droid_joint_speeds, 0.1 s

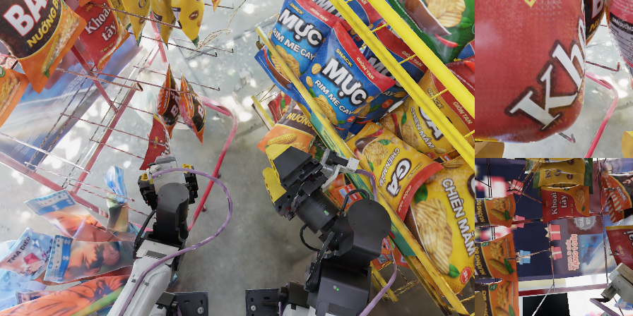R joints -17 38 41 -11 -55 84, 249 -86 889, 79 61 -8, -7 -4 -100, 91. L joints -15 63 17 15 -24 -11, 313 133 660, 86 18 -47, 19 -98 -4, 73. Camera 68 -12 1427, 34 -3 -94, -4 -100 2

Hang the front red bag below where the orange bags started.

[0.00, 0.00, 0.00, 0.00, 0.00, 0.00, 0.03, -0.01, 0.00, 0.00, -0.01, 0.00, -0.02, 0.22]
